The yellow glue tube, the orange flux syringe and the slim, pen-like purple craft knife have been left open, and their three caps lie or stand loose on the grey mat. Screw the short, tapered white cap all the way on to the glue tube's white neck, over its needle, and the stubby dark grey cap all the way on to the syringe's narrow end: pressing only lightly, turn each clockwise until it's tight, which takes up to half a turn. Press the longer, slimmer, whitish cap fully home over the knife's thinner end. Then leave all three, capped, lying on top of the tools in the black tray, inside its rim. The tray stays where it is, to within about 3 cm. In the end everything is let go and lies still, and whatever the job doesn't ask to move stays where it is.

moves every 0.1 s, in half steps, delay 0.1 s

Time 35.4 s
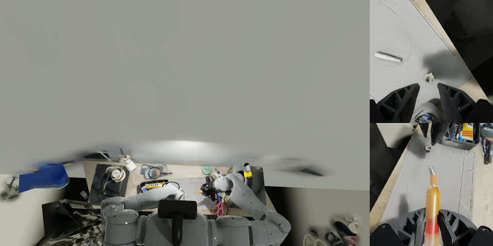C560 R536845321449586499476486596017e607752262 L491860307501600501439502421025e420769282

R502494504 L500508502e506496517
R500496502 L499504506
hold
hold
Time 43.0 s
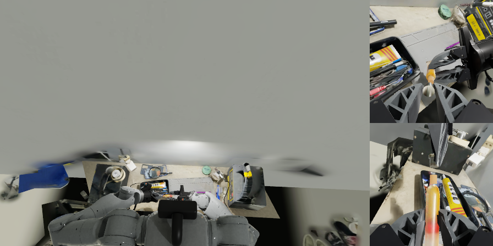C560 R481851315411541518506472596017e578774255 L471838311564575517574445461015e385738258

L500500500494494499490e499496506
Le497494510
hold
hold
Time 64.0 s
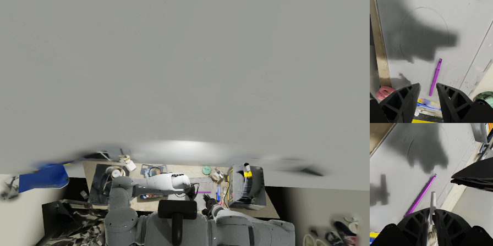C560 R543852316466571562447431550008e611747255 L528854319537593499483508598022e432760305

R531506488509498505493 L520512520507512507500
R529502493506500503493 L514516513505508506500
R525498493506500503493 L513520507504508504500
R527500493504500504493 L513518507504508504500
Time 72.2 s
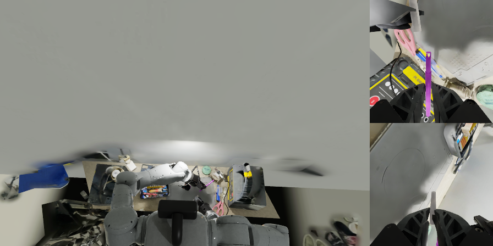C560 R528847313460559570452421539009e606753252 L544843327567572483458555572007e436758309

R493494509 L497500494496496496494
R496494504
R496496502
R498496502
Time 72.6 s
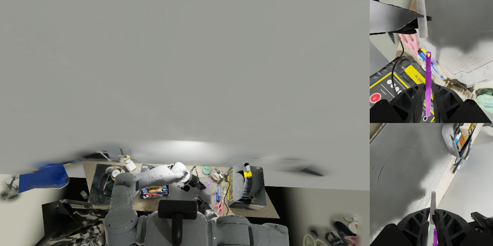C560 R527846314460559571452421539009e606753253 L543843326569571483457558569007e434758308

R498496502
R498496502
R498496502
R498496502
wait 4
R503500506504504498493
R505500511506508497493
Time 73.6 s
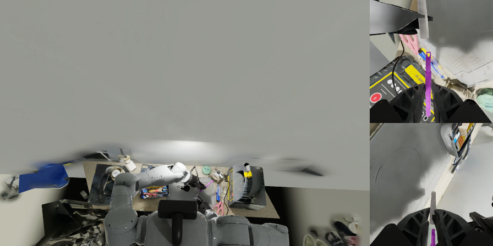C560 R527845315461558571452421538009e606753253 L543843326569570483457558569007e434758308

R503502510506508497493
R505502511506508495493
R505502507504504498493
R507502505
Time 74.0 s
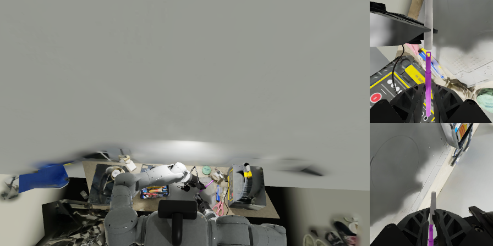C560 R528845317466556576452420537009e605755252 L543843326569570483457558569007e434758308

R509502505
R509500505
R511498509
R514498513
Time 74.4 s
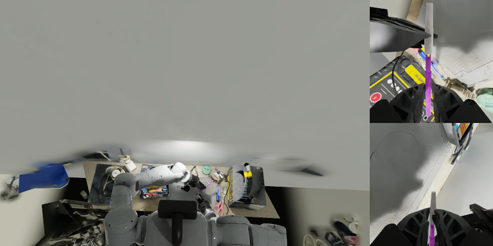C560 R530845318466556576452420537009e605754252 L543843326569570483457558569007e434758308

R516496514
R516496514
R516496514e505494493
R520496518e505494493
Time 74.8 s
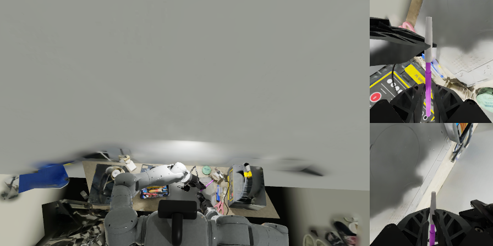C560 R532845320466556576452420537009e606753253 L543843326569570484457558569007e434758308

R520496516
R520496518
R520496518
R522496520
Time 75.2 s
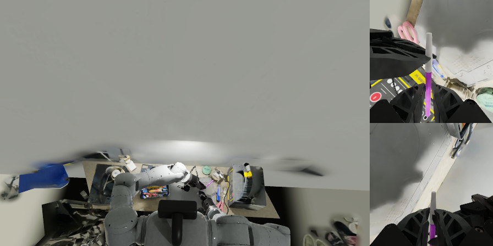C560 R534844322465556575452420537009e607752252 L543842326569570484457558569007e434758308

R527494523
R531494525 L498502498
R527496523502504496493 L496504496
R529498525502506496493 L493506495
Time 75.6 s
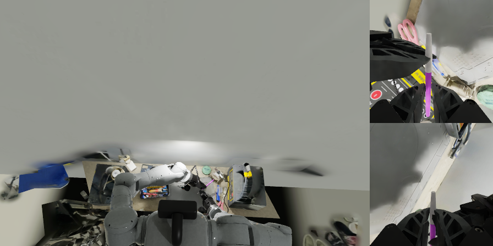C560 R535843323464556574453420537008e608750252 L544842327570570484458558570007e434758308

R531498525504504496493 L493506493
R533496526504504496493 L493506493
R537496528504506496493 L493506493
R540496530503506494493 L493508491
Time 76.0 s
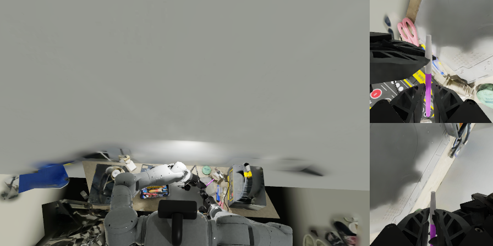C560 R536843323463556574453420537008e609750253 L544841327570570485458558570007e434758308

R542496531503506494493 L493508489
R540498532503506494493 L491510489
R540498530505508493493 L490510487
R539498528505508493493 L490510487
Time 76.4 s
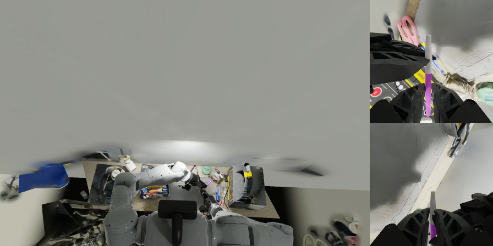C560 R536843324462556573454420538008e609749253 L545841328570570485458558570007e434758308

R539500528505508491493 L490512485
R539500528505508491493 L488512485
R539500528505508491493 L488512485
R537500528503508494493 L488512485
R537500528503508494493 L490512485
R537500528505508491493 L488512485
R526502517505508491493 L488512485
R515504508505508493493 L490512485
R508506501503506494493 L490512485
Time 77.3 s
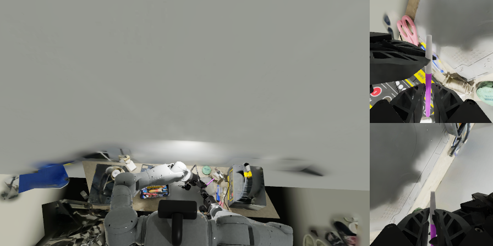C560 R536843324463556574453420537009e609750253 L545841328570570485458558570007e434758308

R510506503502504496493 L490512485
R506504501 L491510489
R502504500 L493508491
R500504498 L493506493
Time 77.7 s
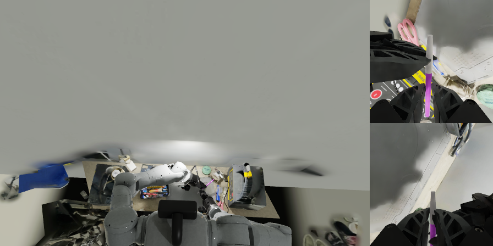C560 R535843323465556575453420538008e608751252 L544842327570570484458558570007e434758308

R498504498 L495506494
R498504496 L498504496
R495502494 L498504496
R493502495
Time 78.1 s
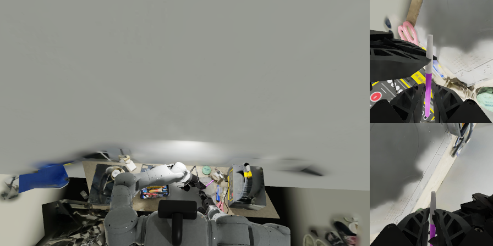C560 R535844322466556576452421538008e607752252 L543842326569570483457558569007e434758308

R491502495
R492502497
R494500497
R496500496
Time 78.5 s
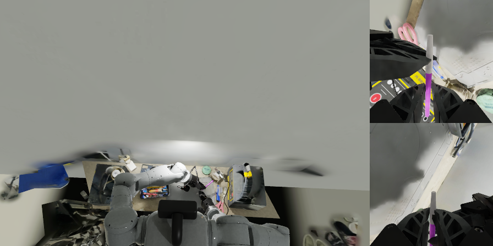C560 R534844322467556576452421538008e607752252 L543843326569571483457558569007e434758308

R496500498
R496500498
R496500498
R496500498
R494500499
R494500499
R496498498
R496498498500500500517
R496500498500500500517
R496500498500500500512
hold
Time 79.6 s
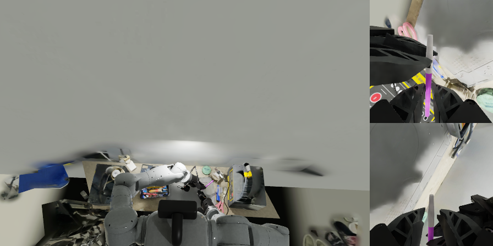C560 R533844322467556576452421537023e606753252 L543843326569570483457558569007e434758308

hold
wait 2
R507492487
R511484477
R517474460
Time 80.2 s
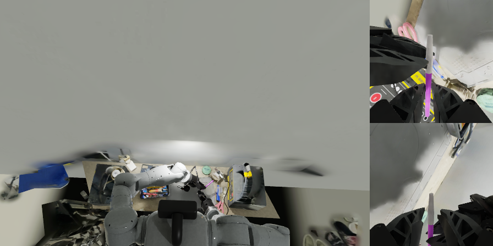C560 R534843320467556576452421538024e607751251 L543843326569570483457558569007e434758308

R522464447
R516478462
R503494459 L492496499507504505494
R498498448 L484492500513510511494
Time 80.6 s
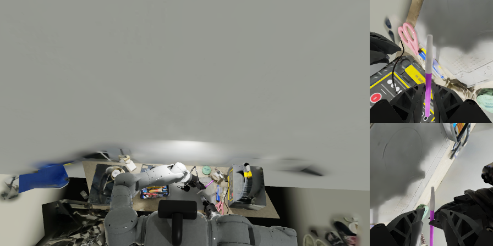C560 R537838313467556576452421537024e611746249 L543843326568571484457557570007e433758308

R497502458 L459490497516516512494
R500504484 L437492495518518514494
L437496495516514512494
L443496493513512509494
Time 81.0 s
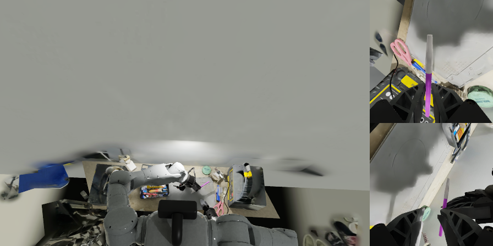C560 R537838307467556576452421538024e611745247 L533842325560579485460545580007e427754309

Re498498486 L435500491513512509494
Re498498484 L427502492511510511494
R502502498 L457500495507506505494
L459500495506506503494e474476503
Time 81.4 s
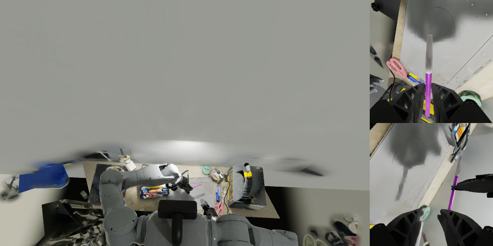C560 R537838307467556576452421537024e611745246 L521842324554584488463536586007e419749309

L441502493509508507494e464468500
L423506493511510511494
L457502495507506505494
L459502493504506504494
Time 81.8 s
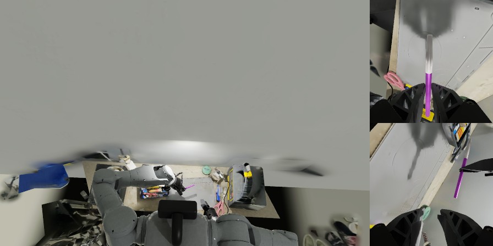C560 R537838307467556576452421538024e611745245 L509842323549587491466529590007e412744308

L443504493509508505494
L427510492509508507494
Re499500488 L459504493504506504494
Re498500486 L457506495507506505494
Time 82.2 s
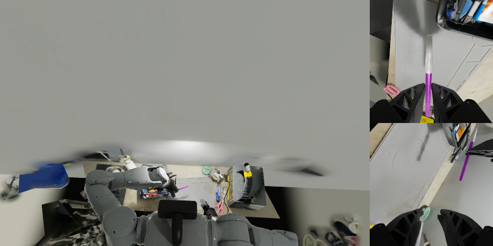C560 R537838307467556576452421537024e611745245 L498844322545589493470523593007e406740305

L443508495509508507494
L426512490509508509494
L459506493504506504494
L459510493504506504494
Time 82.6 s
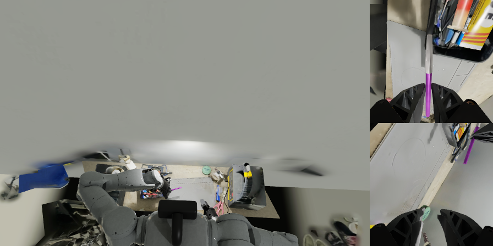C560 R537838307467556576452421538024e611745244 L487845321541591496474516595007e400736302

L441514497511508507494
L426518490509508509494
L461510492505506506494
L461516494507508505494
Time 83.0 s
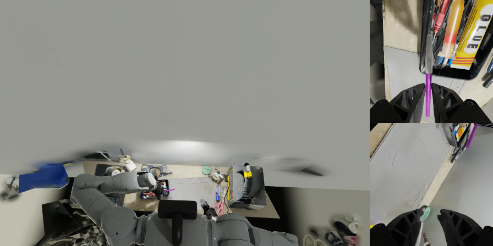C560 R537838307467556576452421538024e611745244 L476848320536593499478510597007e396734299

L447524496511512509494
L437528491511508511494
Re499500488 L457518495507506505494
Re498500486 L471524493e500498502
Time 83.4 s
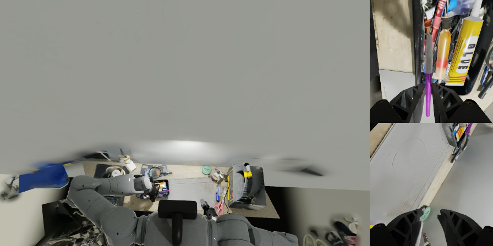C560 R537838307467556576452421537024e610745243 L466852319532595504484502599007e394732297

L477528497502500502494
L478528501
L483524496
L485520496
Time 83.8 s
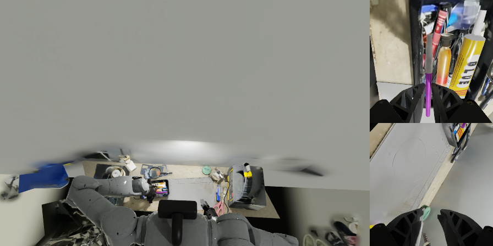C560 R537838307467556576452421538024e610745242 L462857319531595505485500599007e394733297

L489516495
L492514497
L492512497
L492512497500502502494
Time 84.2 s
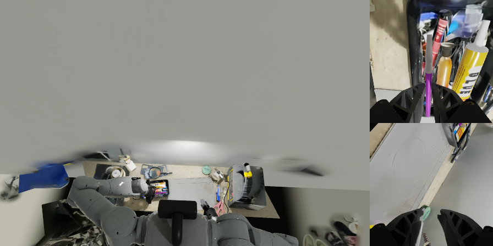C560 R537838307467556576452421538024e610745242 L460860319531595505484500599007e395734297

L492512497
L494510497
L496508496
L498504498
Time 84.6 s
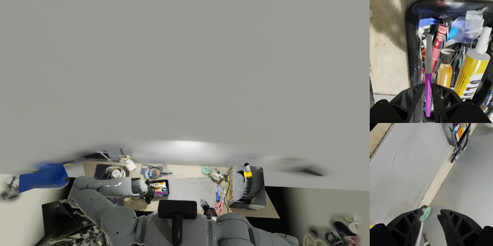C560 R537838307467556576452421538024e610745242 L459861318530595505485500599007e395735297

hold
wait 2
L500502498500502500514
L500500498500500500509
L500500498500500500505
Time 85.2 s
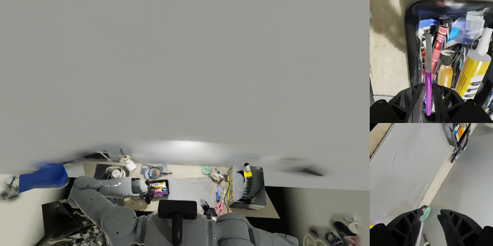C560 R537838307467556576452421538024e610745242 L459862318530595505486500599013e395735297

hold
hold
hold
L500486498
L500472500
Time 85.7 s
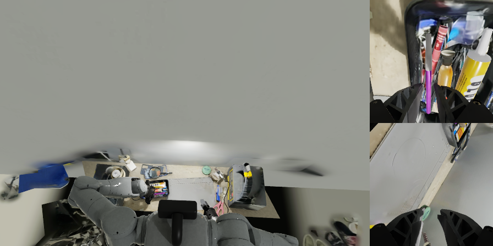C560 R537838307467556576452421538024e610745242 L458861318530595504486500599015e395734297

L502438502
L502410504
L507398505
L507398505
